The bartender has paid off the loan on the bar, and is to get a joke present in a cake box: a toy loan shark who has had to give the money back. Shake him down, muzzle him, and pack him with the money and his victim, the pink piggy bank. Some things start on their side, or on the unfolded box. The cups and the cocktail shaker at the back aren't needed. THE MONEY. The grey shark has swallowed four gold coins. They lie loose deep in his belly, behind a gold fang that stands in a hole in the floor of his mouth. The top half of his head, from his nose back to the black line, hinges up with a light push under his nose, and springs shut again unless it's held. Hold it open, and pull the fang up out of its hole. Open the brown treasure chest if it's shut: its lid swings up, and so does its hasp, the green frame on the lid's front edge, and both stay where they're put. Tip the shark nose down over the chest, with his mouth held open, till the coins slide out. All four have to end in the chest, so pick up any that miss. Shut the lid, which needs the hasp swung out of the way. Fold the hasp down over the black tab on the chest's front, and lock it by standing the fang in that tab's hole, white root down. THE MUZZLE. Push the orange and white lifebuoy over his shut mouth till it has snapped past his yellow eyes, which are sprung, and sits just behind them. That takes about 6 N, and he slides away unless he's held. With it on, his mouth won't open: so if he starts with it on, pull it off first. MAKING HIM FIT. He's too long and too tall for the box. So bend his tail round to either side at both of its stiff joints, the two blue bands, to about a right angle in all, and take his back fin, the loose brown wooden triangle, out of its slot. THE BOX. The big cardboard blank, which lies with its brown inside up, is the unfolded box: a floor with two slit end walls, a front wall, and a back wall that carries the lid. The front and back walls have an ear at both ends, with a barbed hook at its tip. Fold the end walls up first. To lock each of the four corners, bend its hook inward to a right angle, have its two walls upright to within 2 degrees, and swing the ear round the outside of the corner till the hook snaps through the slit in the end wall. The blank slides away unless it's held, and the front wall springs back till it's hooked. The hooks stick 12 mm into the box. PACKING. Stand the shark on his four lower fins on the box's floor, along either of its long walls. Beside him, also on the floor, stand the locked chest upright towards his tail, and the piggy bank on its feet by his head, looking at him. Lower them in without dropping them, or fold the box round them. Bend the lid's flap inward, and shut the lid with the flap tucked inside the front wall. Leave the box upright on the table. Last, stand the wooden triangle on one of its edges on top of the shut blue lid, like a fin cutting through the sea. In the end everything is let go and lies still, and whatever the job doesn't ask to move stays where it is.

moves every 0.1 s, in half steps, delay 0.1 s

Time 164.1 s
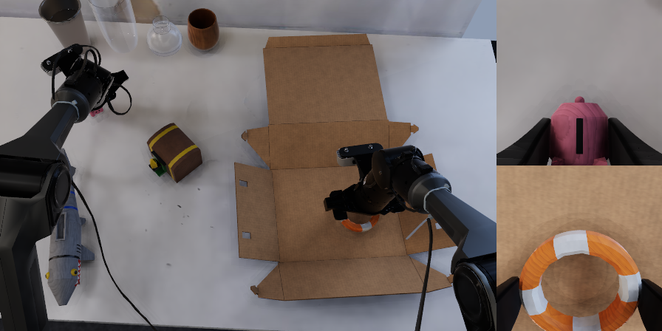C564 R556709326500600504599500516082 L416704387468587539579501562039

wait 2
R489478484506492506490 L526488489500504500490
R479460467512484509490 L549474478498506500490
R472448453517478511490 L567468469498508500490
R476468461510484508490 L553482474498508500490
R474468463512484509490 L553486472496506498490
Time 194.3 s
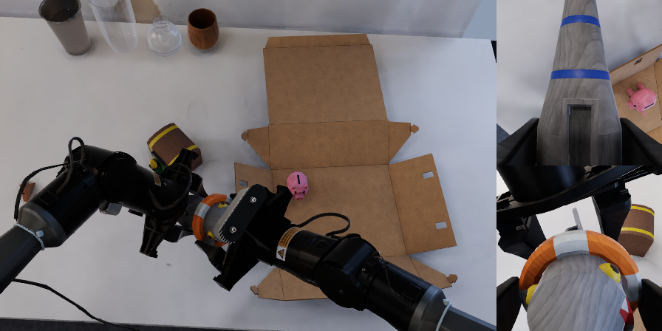C564 R489662304433559544554500584082 L480675312541591510536474590053

hold
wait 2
R498500502500500502518
R498500502500500502518
R498500502500500500512
hold
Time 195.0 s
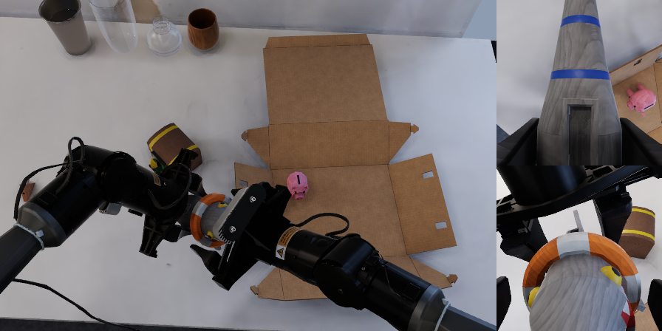C564 R489662304432559544554500584098 L479675312541591510535474590053

hold
hold
hold
hold
hold
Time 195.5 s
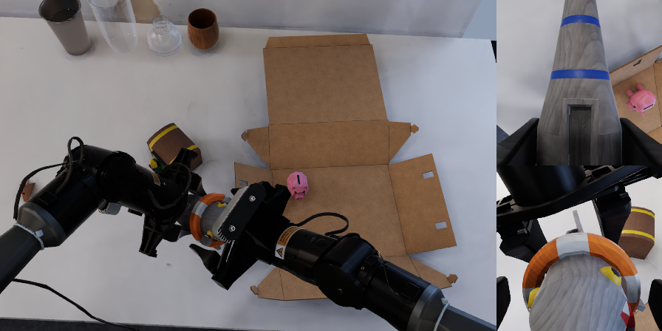C564 R488662305432559544554500584099 L479675312540591510535474590053

R519484485
R539464472
R539464472
R549462468
R555458466
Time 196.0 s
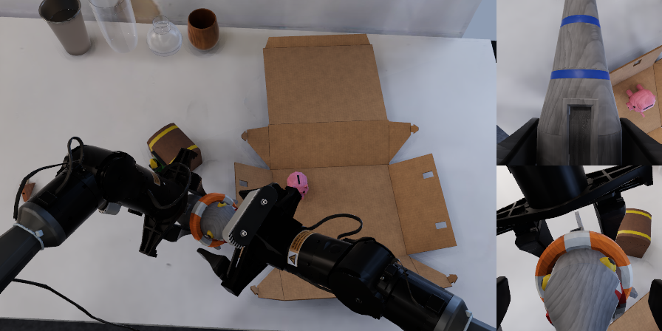C564 R492657301432558544554500584099 L479675312540591510535474590053

R547468470
R551466468
R555460466
R547464472
R529478483
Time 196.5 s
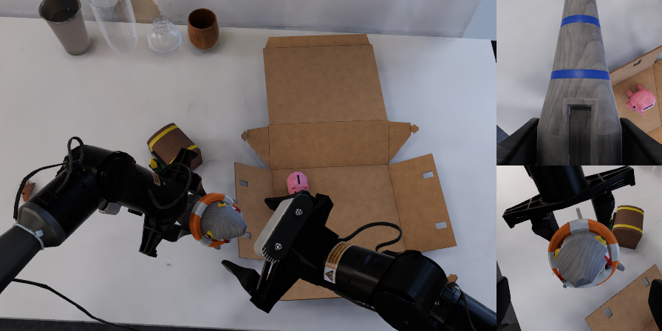C564 R502648295432559544554500584099 L479675312540591510535474590053

R514492493
R508496498
R506496498
R532514501502510500460 L506502504506510500490
R556530506502518500460 L512504507510522502490
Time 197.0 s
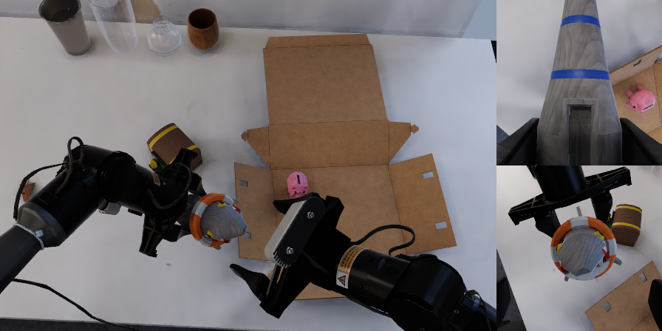C564 R504647294432559544554500584091 L479675312540591510535474590053

R566540507502524502460 L514504509514528501490
R572544509504526504460 L519504511516530501490
R575544511506528506460 L523504515516532501490
R569540511508526506471 L523504517516530501490
R569540511508526506487 L523502517516530499490
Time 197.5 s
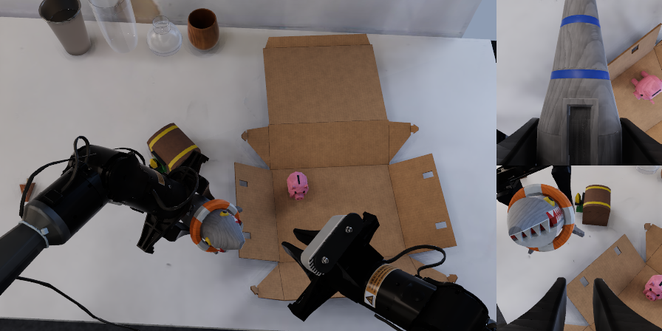C564 R517655295440558555567499574012 L481675312541591510552468579053

R572542509508526506500 L523502517516532499490
R568540509506526506500 L521502517514530499490
R570542509504524506500 L521504517516532501490
R572544509502524506500 L523504517516532501490
R568542507502520504500 L521504517516530501490
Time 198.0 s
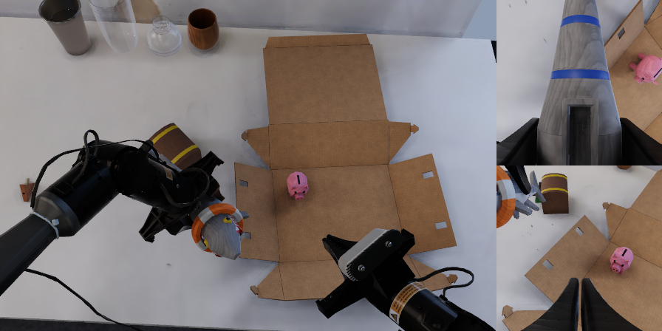C564 R532664297451554568580498560001 L484676314542590509568462563053

R566544503502522506500 L523504517516530499490
R568544503504524508500 L523504517516532499490
R566544505504524506500 L523502515514530499490
R542526504510514508500 L525502517518536501490
R518510501516504507500 L525504517520540501490
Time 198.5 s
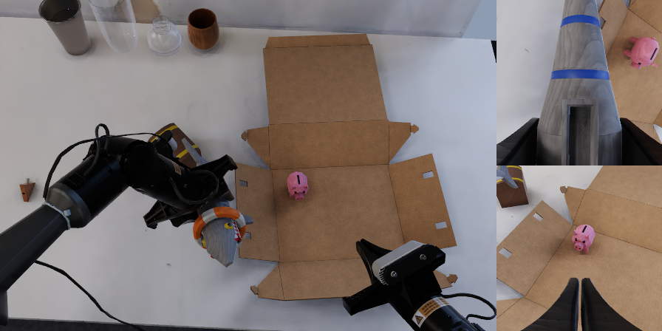C564 R547673298462551578590499544001 L488677317544590508581457540053

R506500502514500507500 L527504517522544501490
R504500502508500504500 L529506519522544501490
R504500502 L529506519522546501490
R506502500 L529504519524546501490
R506504500 L529504519524546499490
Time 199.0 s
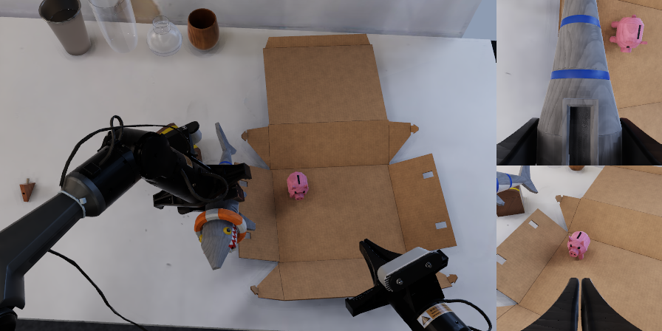C564 R547672299461545580590499544001 L492678319545589506589455510053

R504504498 L529504519524546499490
R504506498 L529504519524546499490
R502508496 L529504519524544499490
R502508496 L529504517524544499490
R502510494 L529504517524544499490
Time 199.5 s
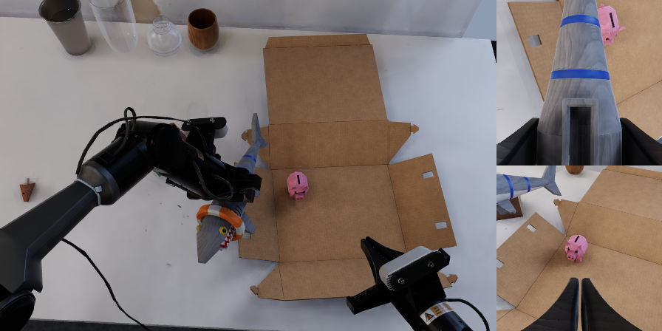C564 R547671299461544581590498544001 L497679322547588505585457471053

R502510494 L529504517524546499490
R502510494 L529504517524546499490
R500510494 L529506517524546499490
R500510494 L529506513524546499490
R500510494 L529506511524546499490
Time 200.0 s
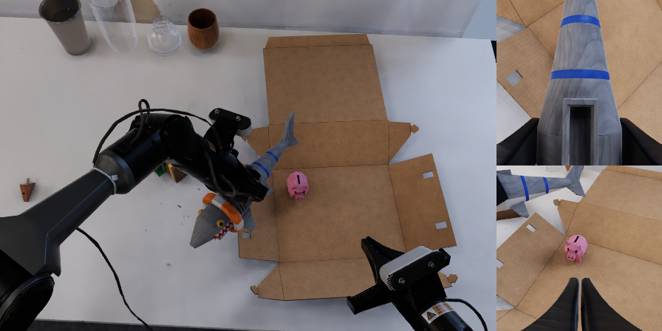C564 R547671299461544581590498544001 L502680325548587504572463441053

R502510494 L527504511522546497490
R502510494 L527504511522546497490
R500510494 L527504511522546499490
R500510494 L525504511524546499490
R500510494 L524504509524546499490
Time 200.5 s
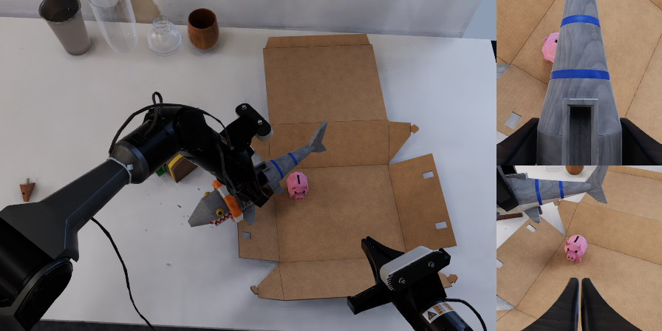C564 R548671299461544581590498544001 L507681328550586503549474417053

R500510494 L526506507524546497490
R500510494 L526506507522546497490
R500510494 L526504507522546497490
R500510494 L526504509524546497490
R500510494 L526502509524546497490
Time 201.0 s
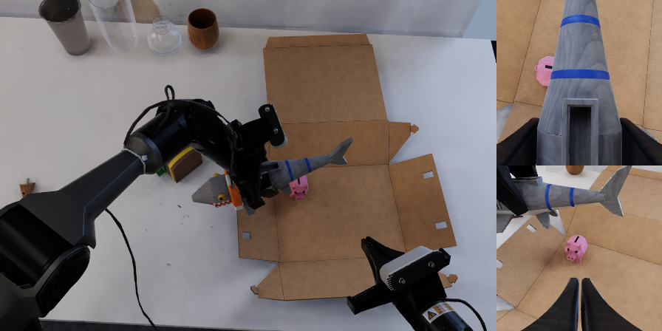C564 R547671299461544581590498544001 L511682331552585501520489403053

R500510494 L526502507524546497490
R500510494 L526502507524546497490
R500510494 L526504507524546497490
R500510494 L526504507524546495490
R500510494 L526502507524546495490
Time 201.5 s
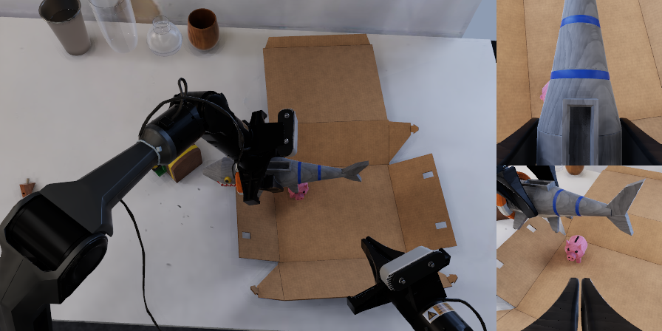C564 R548672299461544581590498544001 L516683334554584499485508401053

R500510494 L526502505524546495490
R500508496 L526502505524546495490
R500506496508498500500 L526500505526546497490
R500506496520498499500 L526500507526546497490
R493514518514500497500 L518500501516532497490
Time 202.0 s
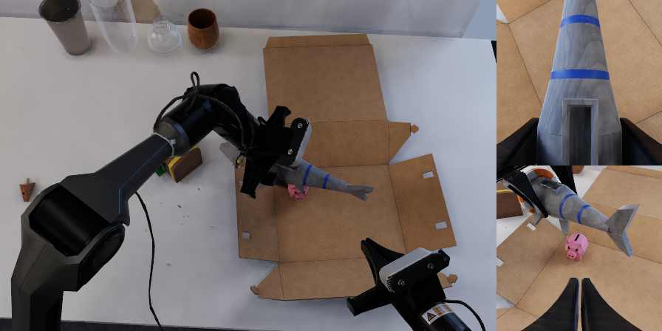C564 R547672299460543581589498545001 L521684336556583496460523411053

R490518536506502496500 L508500498508518498490
R488518545498504494500 L502500496502508500490
R493512532
R491506528498502502500 L502498498
R489504529
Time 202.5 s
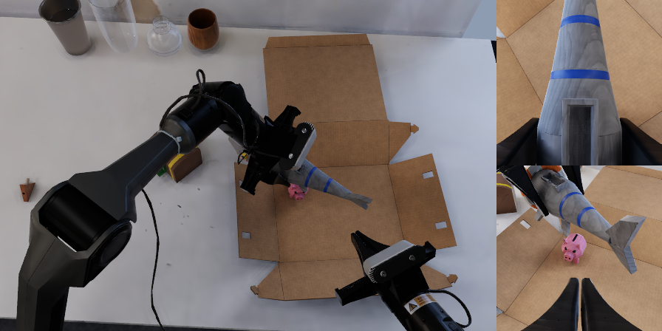C564 R545677304463544582590494544001 L522684337556583495451528417053

R489504529500500506500
R489500525500498506500
R491498520500498508500
R491498520500498506500
R491500518500498506500
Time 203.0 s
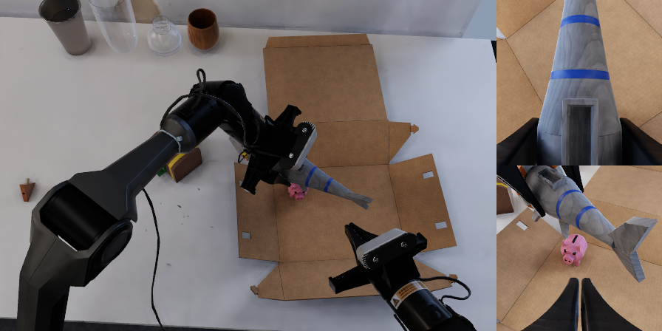C564 R543679308462545581590497543001 L523684337556583495451528418053

R491500518
R493496514
R494494510
R498492508
R498492506
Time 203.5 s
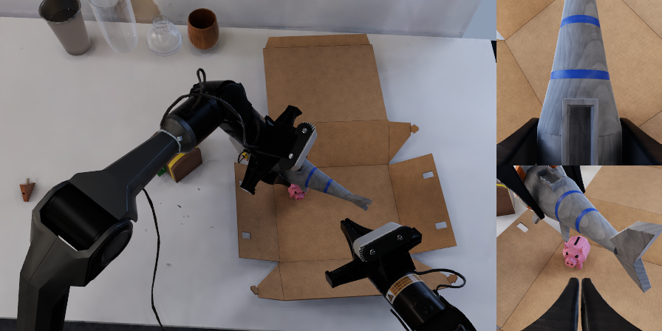C564 R542681310461545580590499544001 L523684336556583494450528418053

R500492506
R498492506
R498492506
R498492504
R498492504
